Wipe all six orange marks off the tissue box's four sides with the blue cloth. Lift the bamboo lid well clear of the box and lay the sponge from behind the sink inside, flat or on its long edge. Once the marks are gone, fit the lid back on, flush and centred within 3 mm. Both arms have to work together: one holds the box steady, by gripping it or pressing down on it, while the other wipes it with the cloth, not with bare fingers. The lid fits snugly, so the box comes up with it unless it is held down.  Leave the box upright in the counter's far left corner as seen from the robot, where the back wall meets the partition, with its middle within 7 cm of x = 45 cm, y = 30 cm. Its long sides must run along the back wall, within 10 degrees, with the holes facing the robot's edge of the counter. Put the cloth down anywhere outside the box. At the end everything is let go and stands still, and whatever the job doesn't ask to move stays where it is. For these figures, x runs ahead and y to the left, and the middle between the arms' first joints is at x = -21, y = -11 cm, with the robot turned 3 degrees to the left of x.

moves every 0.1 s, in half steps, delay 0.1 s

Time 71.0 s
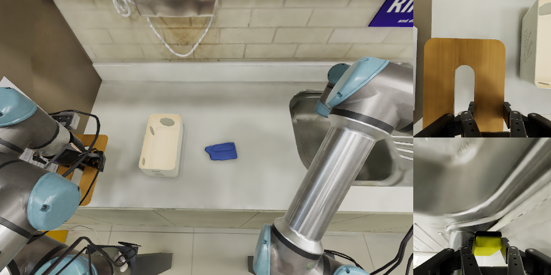C562 R674686411577557529464500593042 L411651306501600500600499500047

R500504500498500501460
R500502500498500501467
R500502500500500500467
R500500500500500500467
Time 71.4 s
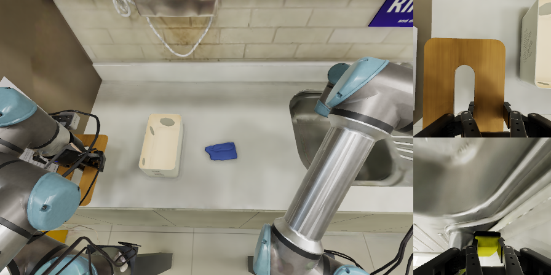C562 R674686411577557529464500593033 L411651306501600500600499500047

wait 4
R490492497
R479486495
R470482492
R463476489
R459472487
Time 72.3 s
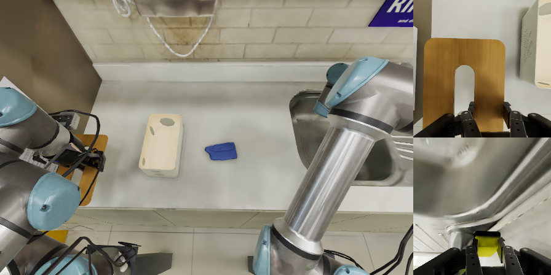C562 R672685410577557529464500593033 L411651306501600500600499500047

R461472486
R460470489
R461468490
R461468490
